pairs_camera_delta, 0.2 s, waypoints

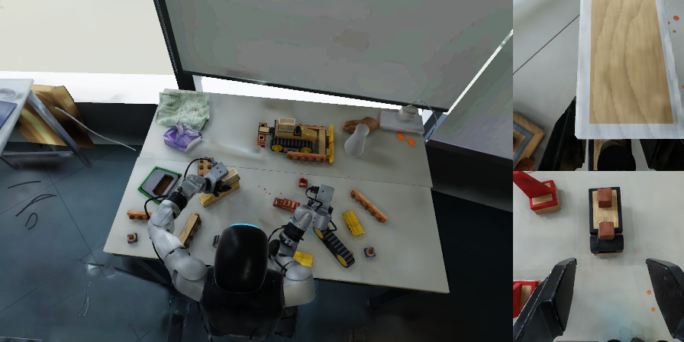R 233 123 1154, 20 -17 97, 95 29 -14, 53. L -114 50 1195, 59 3 80, 56 71 -44, 31. Camera 1107, 0 -51 -86

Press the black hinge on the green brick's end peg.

R: position x=-3 y=-13 z=-8 rotation rx=+1.9 ry=+1.2 rz=-2.5 grip=+1 | L: position x=+0 y=+0 z=+0 grip=-31
